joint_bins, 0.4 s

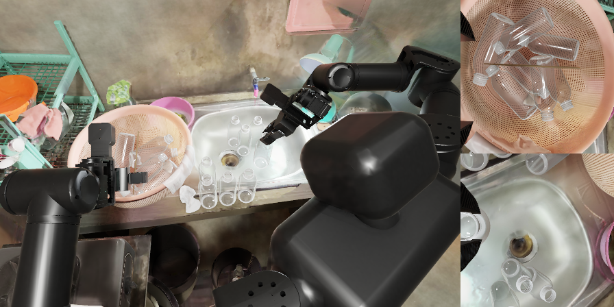R joints -74 -70 72 -126 -123 55 -46, 409 -189 182, 41 23 -88, 49 -87 0, 28. L joints -82 70 -60 -109 101 75 12, 491 263 274, 46 -32 -83, -58 -82 -1, 80. Camera -4 316 972, 45 -38 -81, -63 -78 2

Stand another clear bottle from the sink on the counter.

135 128 133 97 112 104 96 57 128 128 128 128 128 128 128 216
